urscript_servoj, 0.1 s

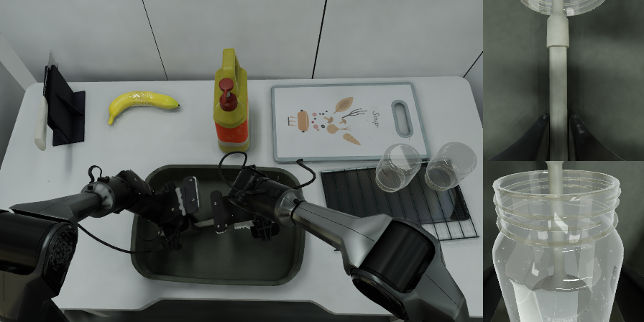R joints 54 124 -89 -17 58 -41, 303 5 47, 22 -10 -97, 96 22 19, 77. L joints -10 107 -45 -47 38 106, 272 156 18, 0 -45 -90, -97 -21 10, 15. Camera -5 0 869, 46 6 -89, 3 -100 -5
servoj([0.9361, 2.1698, -1.5466, -0.2952, 1.0101, -0.7134]) # right
rq_move(58) # right
servoj([-0.1765, 1.8590, -0.7903, -0.8187, 0.6555, 1.8441]) # left
rq_move(217) # left

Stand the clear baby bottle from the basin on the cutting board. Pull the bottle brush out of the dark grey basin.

servoj([0.9333, 2.1570, -1.5501, -0.2921, 1.0355, -0.7231]) # right
rq_move(115) # right
servoj([-0.1789, 1.8189, -0.7992, -0.7602, 0.6929, 1.7692]) # left
rq_move(255) # left
